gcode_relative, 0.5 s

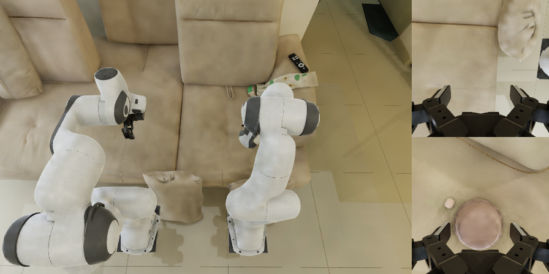R 475 -320 6, 11 -22 -97, -90 -43 0, 85. L 326 260 305, -2 -1 -100, -100 -2 3, 85. Camera -184 -37 1194, 47 -1 -88, 0 -100 2

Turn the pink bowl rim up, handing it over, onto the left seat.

T1 G91 G1 X-0.5 Y0.0 Z-1.2
